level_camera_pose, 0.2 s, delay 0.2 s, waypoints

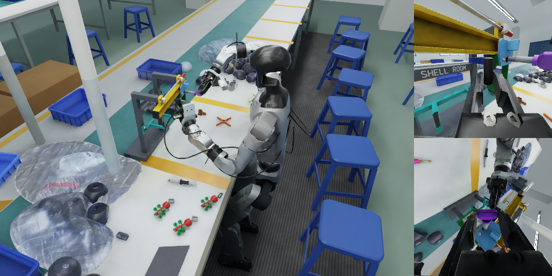R -31 635 1100, -55 59 -59, -13 -76 -63, 33. L -123 660 1047, -43 -33 84, 89 1 46, 14. Camera 893, 0 63 78, 100 0 0
R492659525445559441487424437033 L469665512457467584589501546014

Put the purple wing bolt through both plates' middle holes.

R491658525444558441486423437000 L469665512458468585589502545000
